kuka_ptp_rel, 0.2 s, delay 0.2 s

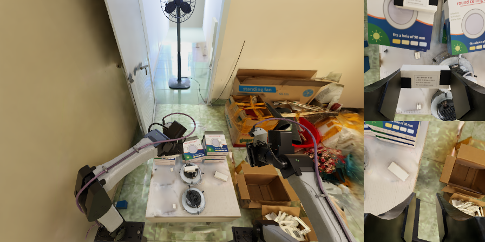R joints 2 63 67 -52 -8 -12, 274 -282 235, 65 17 -74, 29 -96 3, 30. L joints -40 96 88 -54 -22 -43, 323 92 192, 58 1 -82, 12 -99 8, 71. Camera -77 23 837, 69 3 -72, 4 -100 0

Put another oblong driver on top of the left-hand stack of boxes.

R: PTP_REL {A1 0.19, A2 0.01, A3 -0.05, A4 0.06, A5 0.24, A6 0.19}
R: GRIP(29.4)
L: PTP_REL {A1 1.80, A2 2.83, A3 1.52, A4 0.23, A5 0.58, A6 1.62}
L: GRIP(56.5)
